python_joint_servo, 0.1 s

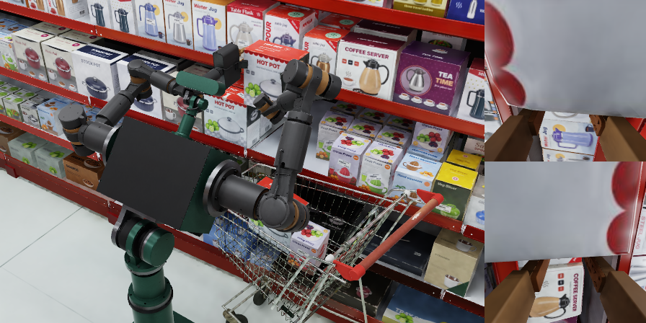R joints 90 98 -37 -99 26 69 42, 727 -115 447, 96 23 17, -18 0 98, 30. L joints -54 82 3 -105 -7 93 -3, 726 117 444, 99 -7 11, 11 0 -99, 32. Base. Head 0 30. Camera -826 -907 1237, 69 46 -56, 56 -83 0
right.servo_j([1.571, 1.705, -0.642, -1.725, 0.462, 1.212, 0.726])
right.gripper.move(0.030)
left.servo_j([-0.939, 1.435, 0.044, -1.835, -0.123, 1.620, -0.058])
left.gripper.move(0.032)
base.move(0.000, 0.000, 0.000)
head.move(0.000, 0.521)

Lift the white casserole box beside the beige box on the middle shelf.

right.servo_j([1.565, 1.729, -0.629, -1.697, 0.477, 1.213, 0.714])
left.servo_j([-0.935, 1.400, 0.039, -1.863, -0.119, 1.614, -0.050])
left.gripper.move(0.031)
base.move(0.000, 0.000, 0.001)
